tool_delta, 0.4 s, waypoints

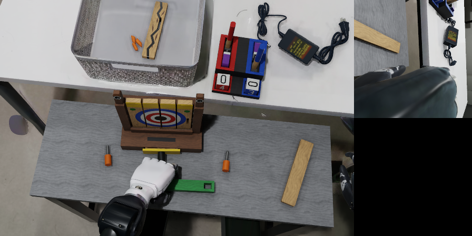R 370 836 218, -31 55 77, 12 -78 61, 25, tips -29 86 167, -31 135 176, -32 98 117, -51 101 113, -69 103 108. L -12 942 188, 26 96 -1, 30 -7 95, 45, tips -12 91 170, -14 151 180, 0 104 118, 20 108 119, 38 109 119. Camera 875, 0 93 36, 100 0 0

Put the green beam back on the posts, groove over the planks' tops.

R500500500500500500508t500500500i500499500 L501499503500500500461t500506499i500491499r500500500
